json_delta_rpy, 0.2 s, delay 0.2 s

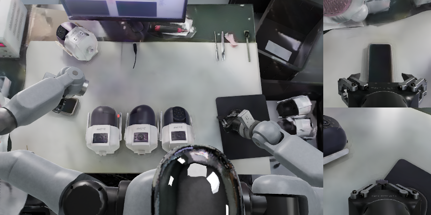R 373 -198 9, 46 42 -78, 67 -74 0, 0. L 431 483 76, 12 42 -90, 96 -27 0, 102. Camera -15 49 1288, 32 0 -95, 1 -100 0

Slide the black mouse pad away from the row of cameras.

{"right": {"position": {"x": 3.5, "y": -3.1, "z": -0.3}}}
